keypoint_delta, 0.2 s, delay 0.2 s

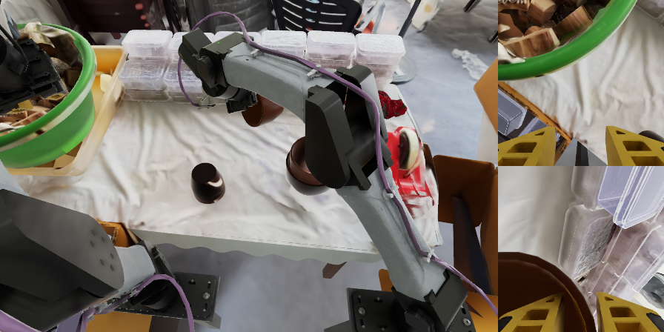R -17 443 536, 31 69 66, -15 -65 75, 17. L -334 261 320, -28 86 44, 84 0 54, 29. Camera 570, -3 82 57, 100 4 0

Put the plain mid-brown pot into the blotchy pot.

R551419484457515492469540469 L502501501505501501497501496
